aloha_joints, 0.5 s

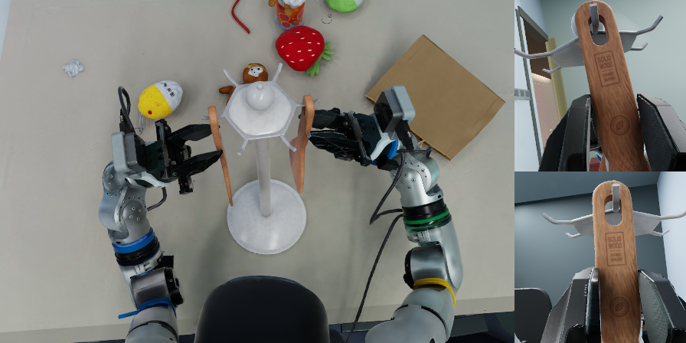R joints -54 -38 10 9 86 22 66, 284 -69 338, -7 79 61, 99 12 -5, 26. L joints -44 20 25 -10 -46 30 -68, 275 54 337, -3 -81 59, -98 -9 -18, 28. Camera -5 12 869, 40 -2 -91, -8 -100 -2
[-0.768, 0.354, 0.441, -0.171, -0.810, 0.521, -1.185, 0.34, -0.943, -0.657, 0.178, 0.155, 1.498, 0.376, 1.159, 0.31]

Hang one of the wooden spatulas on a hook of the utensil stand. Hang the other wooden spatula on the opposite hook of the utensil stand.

[-0.762, 0.348, 0.443, -0.174, -0.813, 0.525, -1.177, 0.82, -0.943, -0.656, 0.183, 0.154, 1.493, 0.374, 1.159, 0.80]
